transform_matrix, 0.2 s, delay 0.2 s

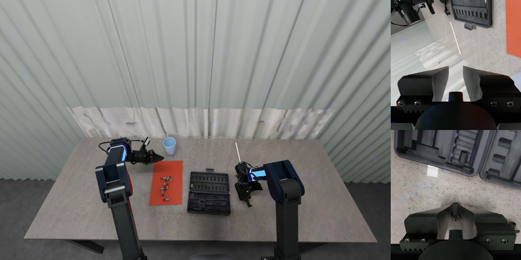R 335 -194 27, 0 1 -100, 99 16 0, 16. L 456 222 232, 18 -87 -46, 29 50 -82, 22. Camera -56 67 1016, 67 -2 -74, -3 -100 0
right matrix: -0.156 0.988 -0.001 0.335 0.988 0.156 0.006 -0.194 0.006 -0.001 -1.000 0.027; gripper: 0.016
left matrix: -0.940 0.293 0.176 0.456 -0.008 0.496 -0.869 0.222 -0.342 -0.818 -0.463 0.232; gripper: 0.022

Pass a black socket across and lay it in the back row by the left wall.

right matrix: -0.156 0.988 0.000 0.334 0.988 0.156 0.006 -0.194 0.006 0.001 -1.000 0.024; gripper: 0.013
left matrix: -0.940 0.294 0.176 0.455 -0.007 0.497 -0.868 0.222 -0.342 -0.817 -0.465 0.232
